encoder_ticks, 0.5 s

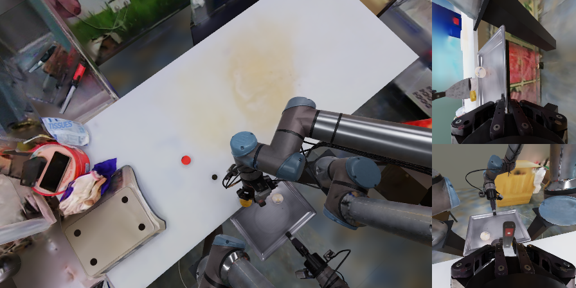R joints 118 -89 117 -85 -66 33, 161 8 161, -62 14 -78, 21 98 1, 26. L joints -57 -63 121 -100 -64 -248, -104 -13 -18, 80 1 -60, -60 0 -80, 7. Camera 332 78 904, 12 -10 -99, -62 -78 0
3387,1031,3376,1077,1302,2426,26,1400,1337,3428,907,1319,-776,7

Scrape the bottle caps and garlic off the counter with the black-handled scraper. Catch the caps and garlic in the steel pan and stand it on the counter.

3527,943,3408,1095,1345,2506,0,1400,1337,3428,907,1319,-776,0
